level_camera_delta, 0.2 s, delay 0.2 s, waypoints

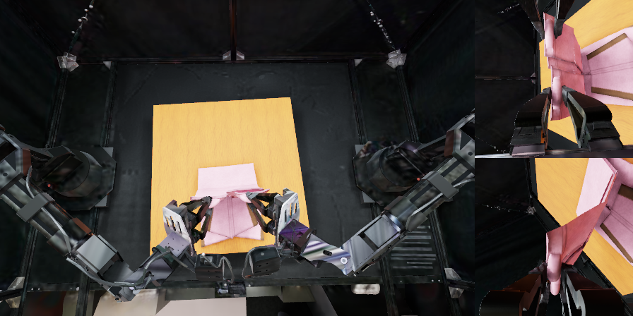R 34 578 88, -70 46 55, 9 81 -57, 12. L -57 581 74, 56 46 69, 5 81 -58, 12. Camera 840, 1 95 30, 100 -1 0

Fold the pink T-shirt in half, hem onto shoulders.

R499525468501501499488 L504525470500499499488
